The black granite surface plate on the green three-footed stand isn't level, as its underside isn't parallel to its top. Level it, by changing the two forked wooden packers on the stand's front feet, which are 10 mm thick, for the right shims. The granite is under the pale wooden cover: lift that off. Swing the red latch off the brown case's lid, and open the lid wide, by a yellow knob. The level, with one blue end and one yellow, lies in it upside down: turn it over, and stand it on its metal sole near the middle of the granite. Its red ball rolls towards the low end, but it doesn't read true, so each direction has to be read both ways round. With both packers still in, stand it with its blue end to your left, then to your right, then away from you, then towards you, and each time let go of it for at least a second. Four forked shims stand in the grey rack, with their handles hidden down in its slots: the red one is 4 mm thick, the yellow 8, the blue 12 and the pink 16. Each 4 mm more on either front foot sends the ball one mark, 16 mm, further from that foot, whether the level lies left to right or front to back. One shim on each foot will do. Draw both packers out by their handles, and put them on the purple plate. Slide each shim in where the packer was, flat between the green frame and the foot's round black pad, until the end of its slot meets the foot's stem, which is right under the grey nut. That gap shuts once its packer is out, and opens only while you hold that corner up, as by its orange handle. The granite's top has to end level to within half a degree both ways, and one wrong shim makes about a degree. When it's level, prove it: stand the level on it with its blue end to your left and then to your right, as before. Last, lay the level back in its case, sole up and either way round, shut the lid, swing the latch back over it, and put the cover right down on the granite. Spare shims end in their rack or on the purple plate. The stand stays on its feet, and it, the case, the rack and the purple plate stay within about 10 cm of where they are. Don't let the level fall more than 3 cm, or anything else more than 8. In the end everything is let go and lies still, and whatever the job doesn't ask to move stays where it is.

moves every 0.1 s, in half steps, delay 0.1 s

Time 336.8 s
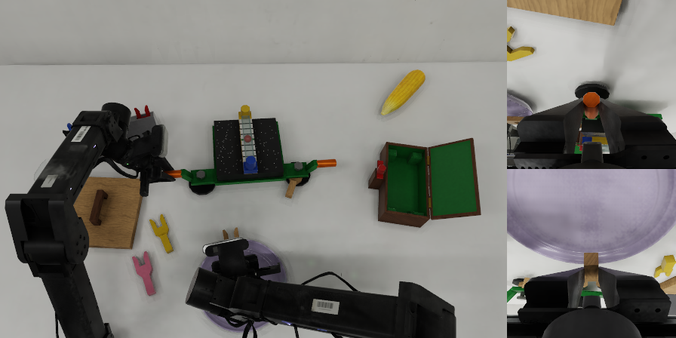C562 R488703302491578562401497488016 L446712360555584500491506599018

R555526431506500501490
R541536453506500501490
R523536478
R508530494504502505490
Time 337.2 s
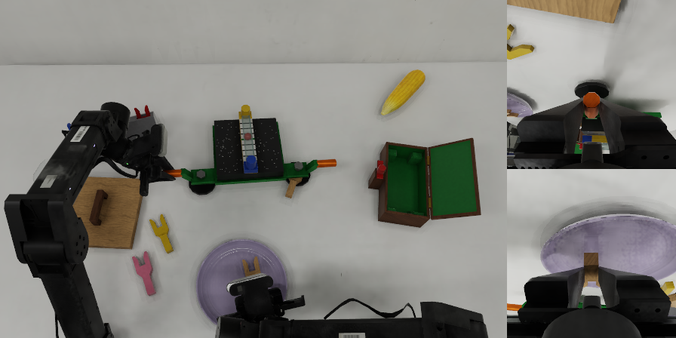C562 R498710289491577563401500485016 L446711360555583500491505599018

R497516503505502506490
R497510503504502505490
R498500504504502505523
R500496503504502502523
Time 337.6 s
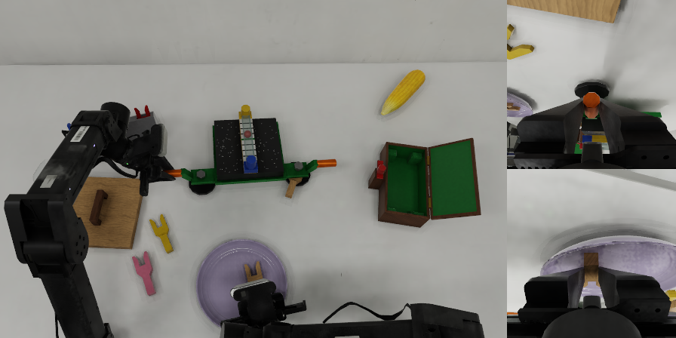C562 R499714289489577563401498486019 L446711360555583500491505599018

R500494503504502502518
R503494503
R502482499
R502472496
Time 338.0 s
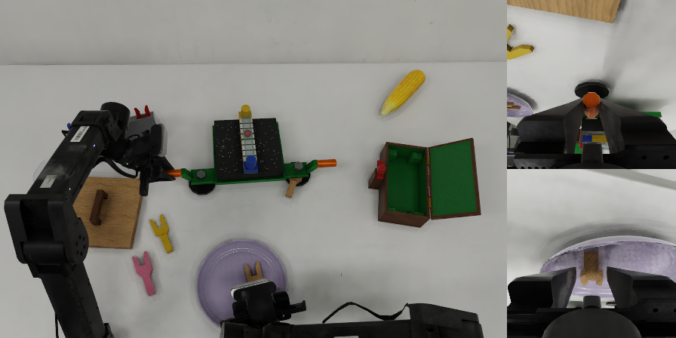C562 R499714289490577563401498487037 L447711360555583500491505599018

R486454501503496500500
R471440509503494500500
R435450531503488500500
R410468551502484499500
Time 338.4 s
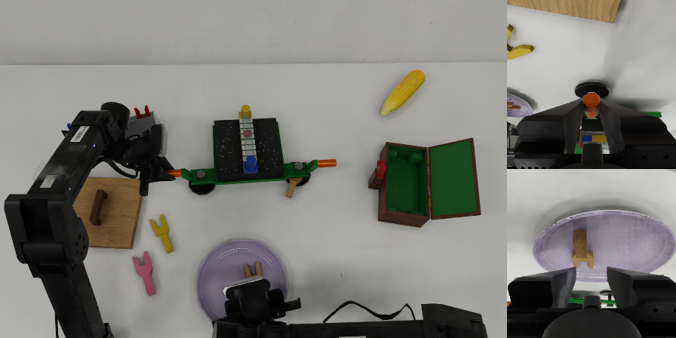C562 R493705289487576564401496484037 L447711360555583500491505600018

R389488563500482497500
R377492565499478498500
R373496566500478500500
R373496566500478500500
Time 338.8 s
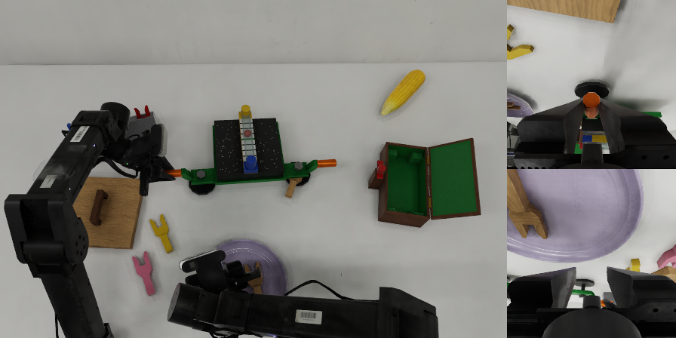C562 R469703304480576562404497473037 L447711360555583500491505600018

R383506560500478500500
R394518554500480500500
R424526537500484500500
R453528521500488500500
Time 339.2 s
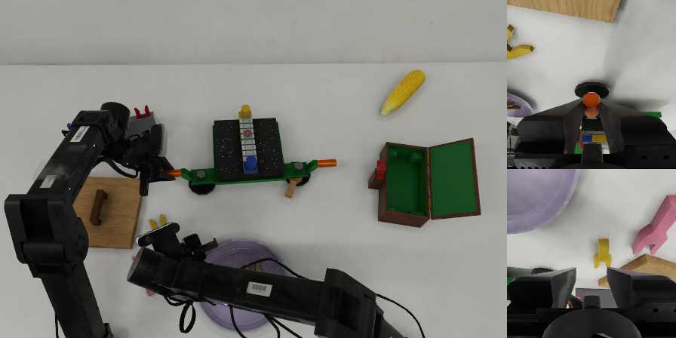C562 R450706315474576560407497463037 L447711360555583500492505600018

R476514509500492500500
R486504501
R492498499
R494500499
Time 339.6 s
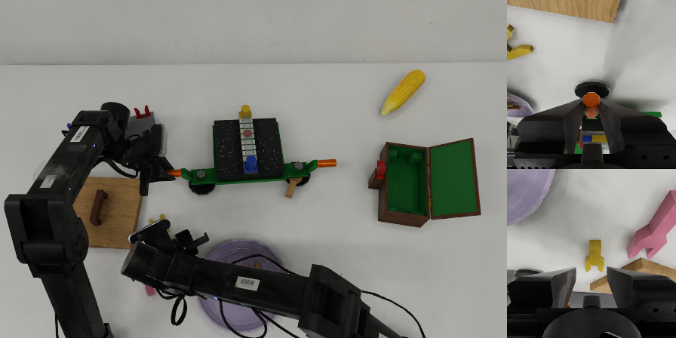C562 R447708316473576559408498460037 L447711360555583500492505600018

R494500499
R494500499
R494500499
R497502500
hold
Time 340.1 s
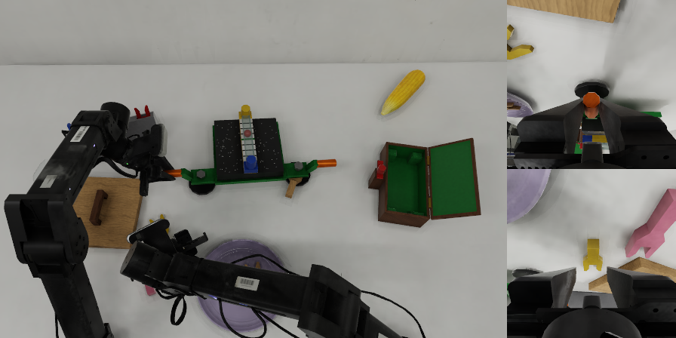C562 R447708316472576559408497460037 L447711360555583500492505600018

hold
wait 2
R500506503
R497512505
R496524511500498500500
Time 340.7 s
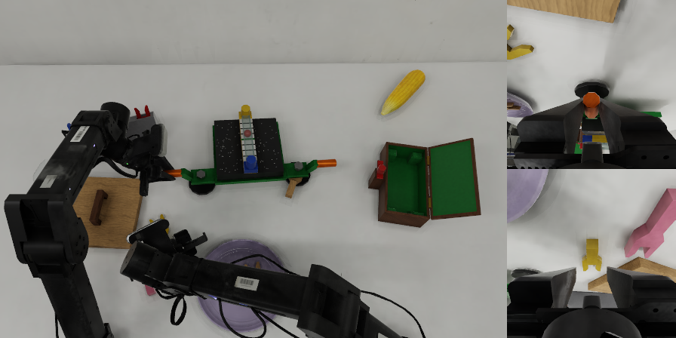C562 R446708316472576559408497460037 L447711360555583500492505600018

R496532514
R495528512
R493524511500498500500
R495514507
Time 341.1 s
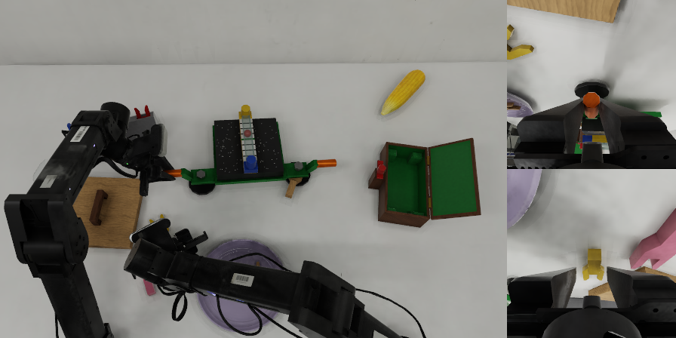C562 R446713318471576558409497459037 L447711360555583500492505600018

R497508503
R498504501500500500462
R498502501500500500462
R500502500500500500477
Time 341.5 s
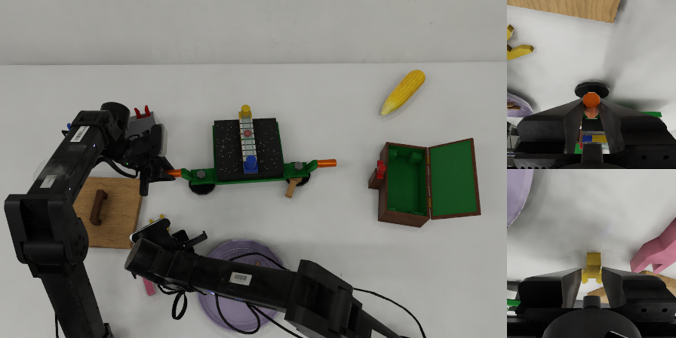C562 R445715319471576558409497458020 L447711360555583500492505600018

R501500502500500500485
R500500500500500500485
R500500500500500500485
R503494500
R504486502
R522476508500510500490
R540466514498520501490
R568462526498536504490
